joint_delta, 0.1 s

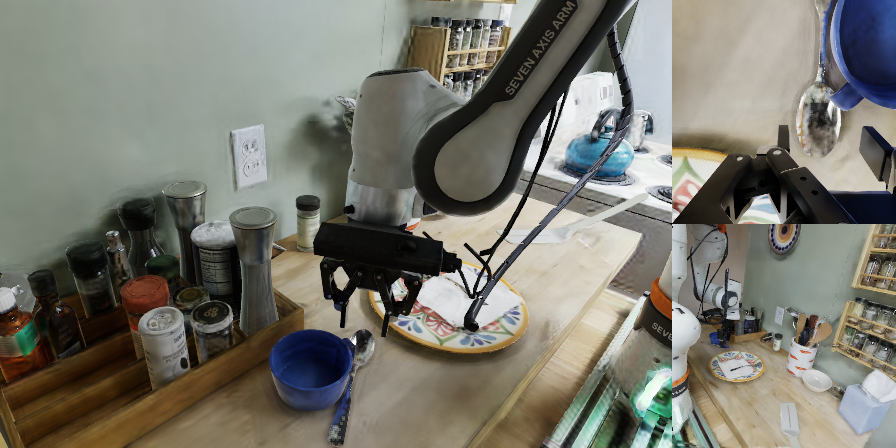R joints 10 1 30 -151 10 154 89, 327 292 53, -4 9 -99, 86 52 1, 56. Camera 29 666 463, 62 -64 -46, -70 -71 4

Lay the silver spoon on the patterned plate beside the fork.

R498511498507496501500499
